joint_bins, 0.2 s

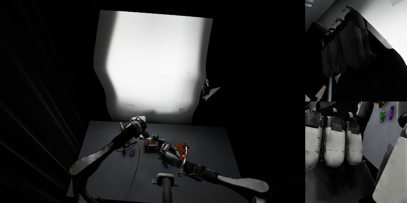R joints -39 -51 44 -28 39 -122, 442 -58 233, 76 22 -60, 5 -95 -29, 34, tips 31 105 75, 33 45 81, 25 75 10, 40 75 -2, 55 74 -17. L joints -13 -73 69 38 65 -3, 501 84 274, -2 -78 -62, 95 18 -26, 38, tips 34 -106 71, 35 -42 73, 16 -73 11, 30 -72 -4, 44 -72 -18. Camera -44 45 1166, 68 1 -73, 5 -100 3

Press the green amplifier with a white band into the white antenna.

done
